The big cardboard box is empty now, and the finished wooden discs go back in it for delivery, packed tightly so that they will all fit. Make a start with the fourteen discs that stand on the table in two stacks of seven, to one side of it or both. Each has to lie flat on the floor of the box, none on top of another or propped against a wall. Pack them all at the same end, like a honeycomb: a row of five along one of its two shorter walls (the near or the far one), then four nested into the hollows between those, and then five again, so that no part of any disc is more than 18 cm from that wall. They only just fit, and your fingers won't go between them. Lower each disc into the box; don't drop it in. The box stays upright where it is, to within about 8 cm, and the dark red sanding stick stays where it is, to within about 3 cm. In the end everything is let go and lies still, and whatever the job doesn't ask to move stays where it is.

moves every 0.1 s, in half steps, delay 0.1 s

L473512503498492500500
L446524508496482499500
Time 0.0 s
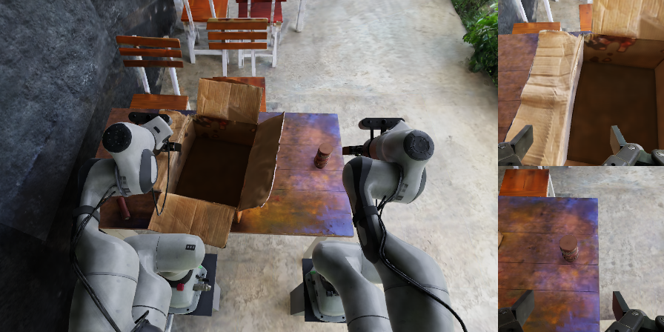C561 R596709384503587550600497499087e574665232 L425712389502587549600501494087e435666237

L419536511494474497500
L422534512494476499500
L416538515494474499500
L413538516494474501500
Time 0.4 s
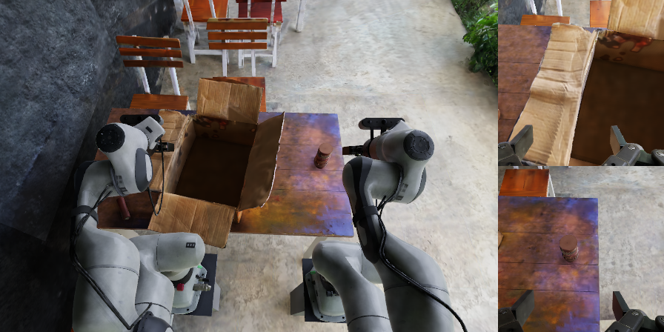C561 R596709384503587550600497499087e574665232 L416716390499588547600499504087e439663240

L405540517492470500500
L420534515494474501500
L416534515492474500500
L412532516492472499500
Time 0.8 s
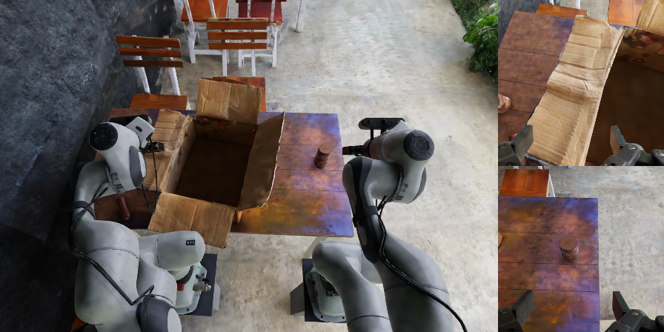C561 R596709384503587550600497499087e574665232 L406722391495590544599498515087e441658245

L401532518492470499500
L413524516494474501500
L411526518492474500500
L409528519492472500500
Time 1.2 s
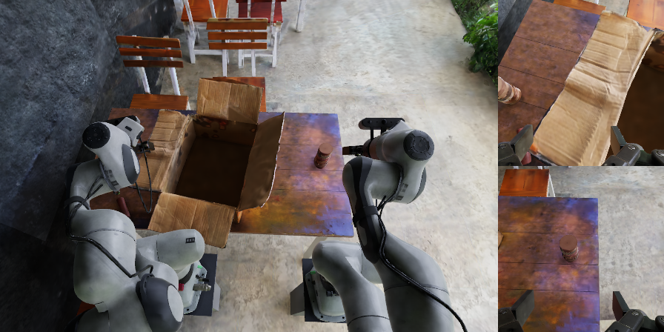C561 R596709384503587550600497499087e574665232 L396727392492591541596497527087e442652253

L399530519492470500500
L413526518492476500500
L409528517492474500500
L405528519492472500500
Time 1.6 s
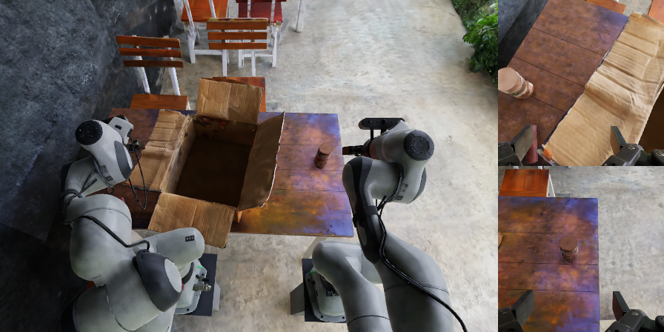C561 R596709384503587550600497499087e574665232 L385732393489592537592496538087e442646263

L397532519492470500500
L411526518491476502500
L409530519489474502500
L407530519489472502500
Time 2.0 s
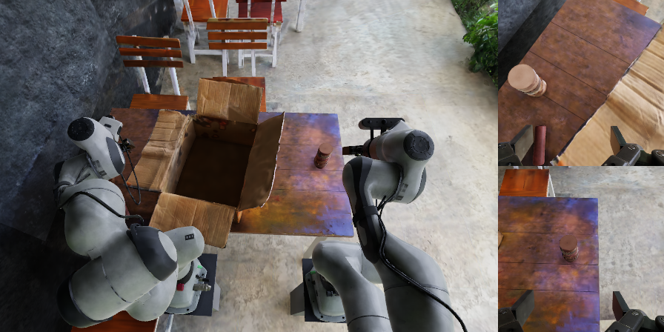C561 R596709384503587550600497499087e574665232 L373738395485594532586496550087e439641275

L399532519492472500500
L409528517492476500500
L415526517494478501500
L426522516494480501500
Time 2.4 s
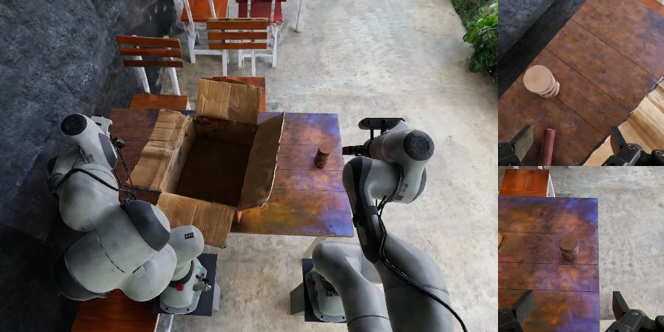C561 R596709384503587550600497499087e574665232 L363742396483595528580497559087e436638285

L434516514495482503500
L442512514495484503500
L449510511495486503500
L453508509496488501500
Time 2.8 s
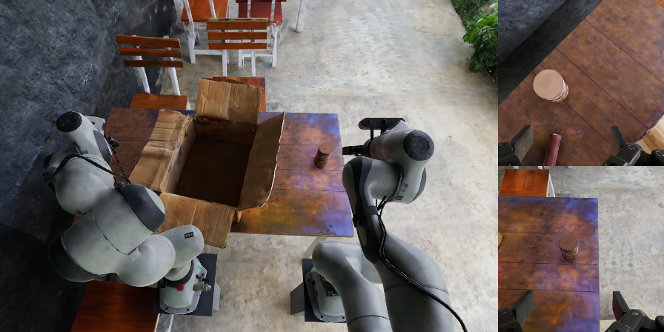C561 R596709384503587550600497499087e574665232 L356745397482595524576498565087e432637292

L458506508498488502500
L460504507498490502500
L462504507498490502500
L464504507498490502500
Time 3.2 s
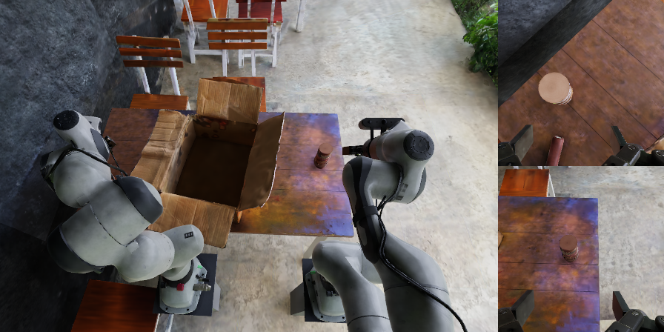C561 R596709384503587550600497499087e574665232 L352747398481596522573499568087e430637296

L468502508498490502500
L474500507500492502500
L478498506500494502500
L481498505
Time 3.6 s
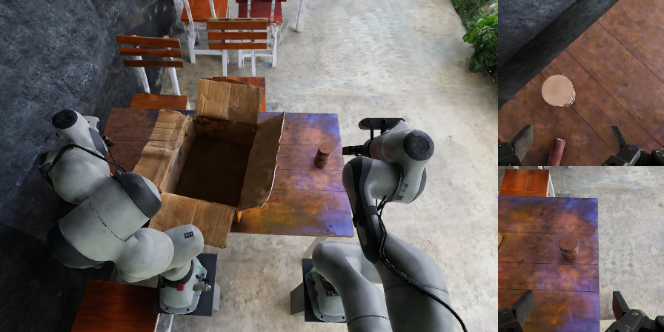C561 R596709384503587550600497499087e574665232 L350748398481596521572499570087e430637298

L483496505
L483496505
L485496503
L487500502
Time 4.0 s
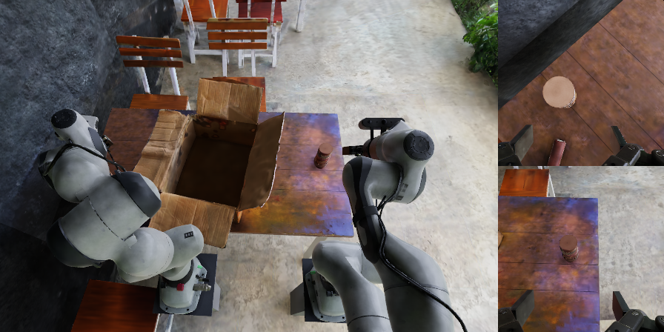C561 R596709384503587550600497499087e574665232 L349747399480596521570499571087e429637299

L492500500
hold
hold
hold
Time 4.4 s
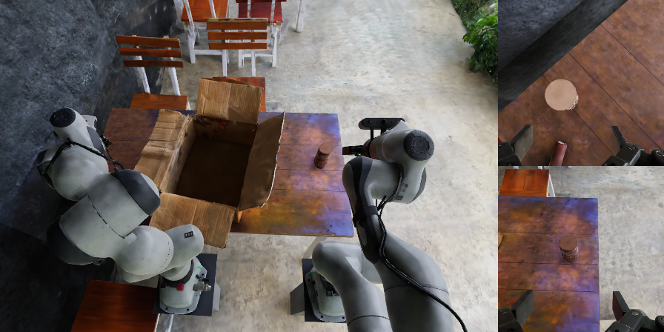C561 R596709384503587550600497499087e574665232 L348748399480596521570499571087e429637300

hold
hold
L481520503
L460540507
L454548508
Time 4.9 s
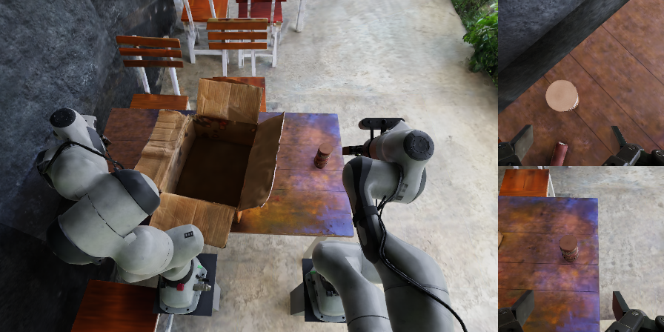C561 R596709384503587550600497499087e574665232 L346748399479596521570500572087e428637301

L449566513
L450574519
L464558518
L468562516
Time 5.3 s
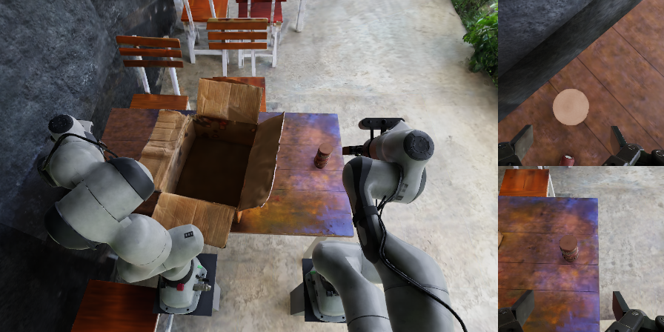C561 R596709384503587550600497499087e574665232 L338758399478596520569501573087e423638310

L470562517
L479546512
L484550511
L488548508
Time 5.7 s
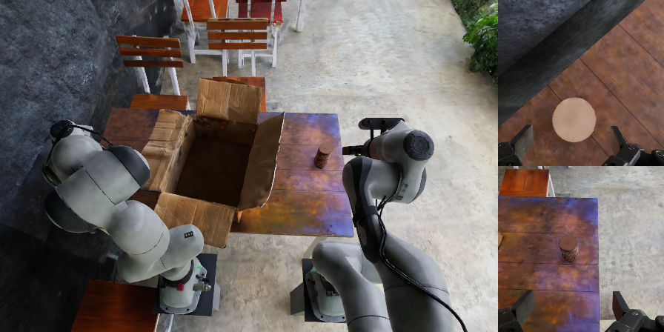C561 R596709384503587550600497499087e574665232 L334766401478596520569501572087e419641318

L490546508
L493534507
L495530505
L499526506
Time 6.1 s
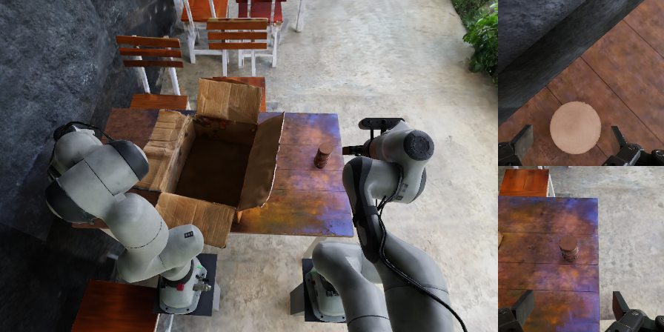C561 R596709384503587550600497499087e574665232 L333772401478596519569501572087e417642323

L501524506
L503524507
L503522507
L503522507
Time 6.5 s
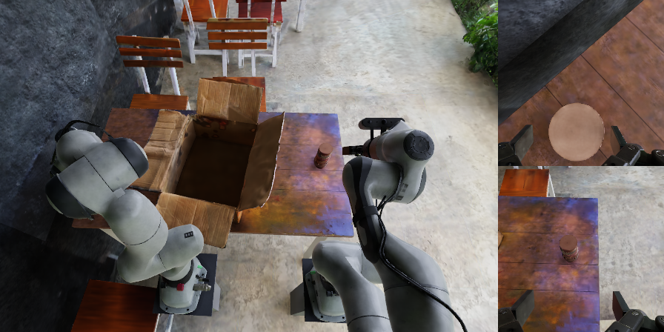C561 R596709384503587550600497499087e574665232 L333776401478596519569501572087e416644326

L503522507
L503518507
L503512507
L503506507
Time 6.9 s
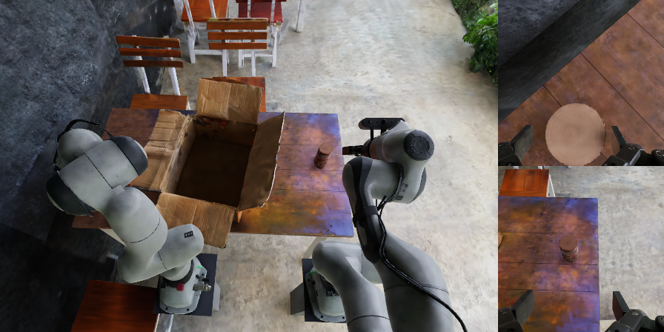C561 R596709384503587550600497499087e574665232 L333778401478596519569501572087e415644327

L503502507
L503500505
L504500503
hold
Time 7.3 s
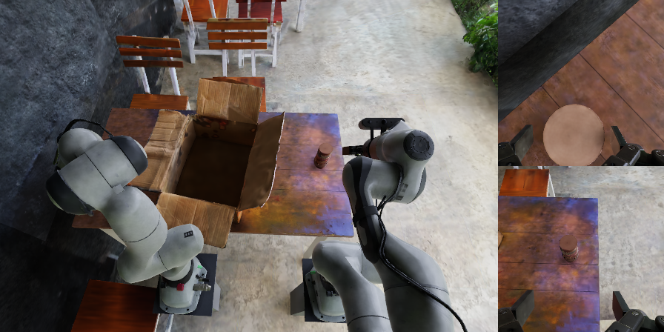C561 R596709384503587550600497499087e574665232 L333779401479596520570500572087e415645328

hold
hold
hold
L502494500
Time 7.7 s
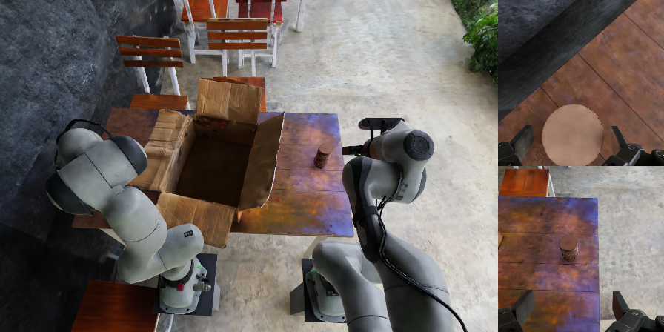C561 R596709384503587550600497499087e574665232 L333779402480596521570500571087e415645328

L504488501
L504488501
L504490501
L504490499
L506492499
L507492497
L507492497
L507492497
L507492497
L507492497
L507492497
